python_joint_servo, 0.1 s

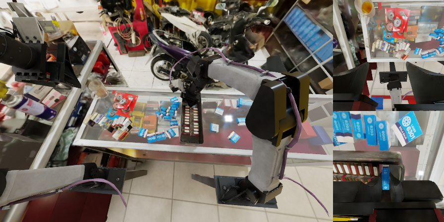R joints 25 129 108 -65 -22 -59, 377 -93 40, -11 36 -93, 99 -5 -14, 15. L joints 11 85 109 -87 6 10, 274 353 300, 47 -2 -88, -1 -100 1, 87. Camera 53 5 550, 47 5 -88, 6 -100 -2
right.servo_j([0.442, 2.255, 1.879, -1.132, -0.377, -1.033])
right.gripper.move(0.015)
left.servo_j([0.192, 1.485, 1.910, -1.517, 0.106, 0.179])
left.gripper.move(0.087)

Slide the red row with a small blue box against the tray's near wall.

right.servo_j([0.456, 2.254, 1.878, -1.182, -0.429, -1.025])
right.gripper.move(0.000)
